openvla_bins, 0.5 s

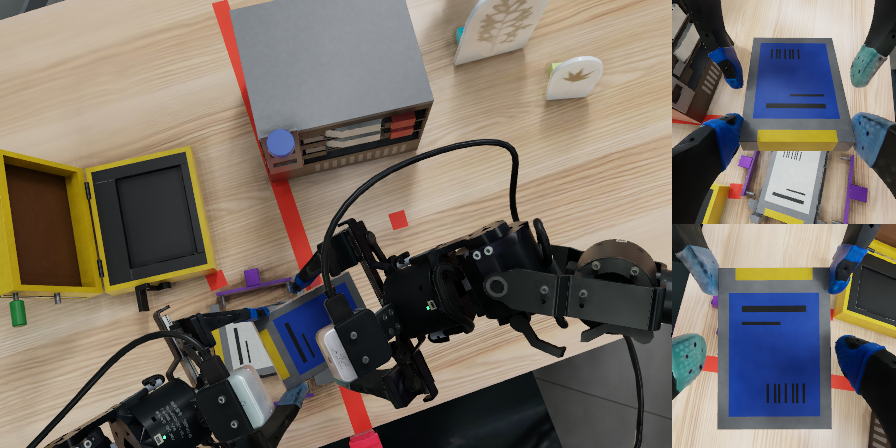R -15 99 668, -72 33 61, -44 -90 -4, 82. L -51 115 657, 70 -38 60, 45 89 4, 70. Camera 817, 0 -22 -98

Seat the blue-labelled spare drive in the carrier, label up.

126 128 130 127 126 129 79 128 128 128 128 127 128 78
